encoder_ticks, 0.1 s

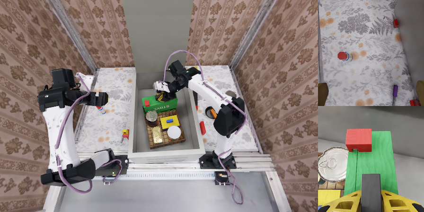R joints 31 110 103 -59 -40 -65, 317 21 205, -9 71 -70, 97 23 11, 16. L joints 10 67 89 -78 12 17, 258 330 304, 57 -7 -82, -13 -99 0, 92. Camera -108 3 845, 50 3 -87, 0 -100 -3
2399,3299,3219,1372,1594,1312,16,2162,2815,3066,1157,2183,2241,92

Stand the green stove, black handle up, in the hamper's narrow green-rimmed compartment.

2394,3296,3199,1409,1576,1324,0,2162,2815,3066,1157,2183,2241,93
